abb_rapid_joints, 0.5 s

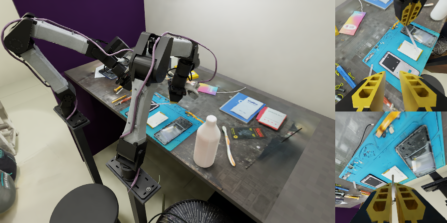R joints 14 116 95 -80 -11 53, 325 -118 93, -22 15 -96, -64 -77 3, 4. L joints -24 71 41 -21 21 24, 268 48 119, 39 -56 -73, -82 -58 0, 27. Camera -199 -588 621, 56 53 -64, 69 -72 1
T_ROB_R: MoveAbsJ [13.7,116.2,95.2,-79.8,-11.1,52.6], vmax, fine, tool0;
T_ROB_R: g_MoveTo 4.5;
T_ROB_L: MoveAbsJ [-23.7,70.8,40.9,-21.4,20.8,23.8], vmax, fine, tool0;
T_ROB_L: g_MoveTo 27.2;

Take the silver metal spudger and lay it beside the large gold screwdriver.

T_ROB_R: MoveAbsJ [18.5,117.1,99.9,-78.9,-13.9,69.1], vmax, fine, tool0;
T_ROB_R: g_MoveTo 1.0;
T_ROB_L: g_MoveTo 28.2;
